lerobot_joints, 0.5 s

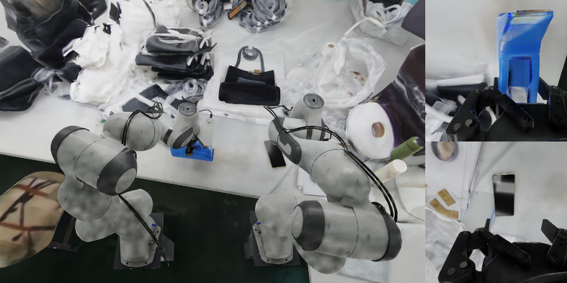R joints -4 -33 -8 -164 -4 138 -14, 357 -363 220, 13 1 -99, -9 100 0, 87. L joints 24 -1 -58 -149 5 149 -120, 367 69 114, 2 3 -100, -99 15 -2, 66. Camera -186 -25 1231, 47 -1 -88, -2 -100 0
{"right_j1.pos": -3.9, "right_j2.pos": -33.5, "right_j3.pos": -7.6, "right_j4.pos": -163.7, "right_j5.pos": -4.4, "right_j6.pos": 137.9, "right_j7.pos": -13.9, "right_grip.pos": 100, "left_j1.pos": 24.0, "left_j2.pos": -0.8, "left_j3.pos": -57.5, "left_j4.pos": -149.4, "left_j5.pos": 4.7, "left_j6.pos": 149.4, "left_j7.pos": -119.9, "left_grip.pos": 75}

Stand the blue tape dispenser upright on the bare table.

{"right_j1.pos": -2.4, "right_j2.pos": -9.8, "right_j3.pos": -8.9, "right_j4.pos": -161.1, "right_j5.pos": -4.4, "right_j6.pos": 151.9, "right_j7.pos": -17.0, "right_grip.pos": 100, "left_j1.pos": 5.6, "left_j2.pos": 22.1, "left_j3.pos": -46.7, "left_j4.pos": -130.8, "left_j5.pos": 28.6, "left_j6.pos": 143.3, "left_j7.pos": -143.2, "left_grip.pos": 29}
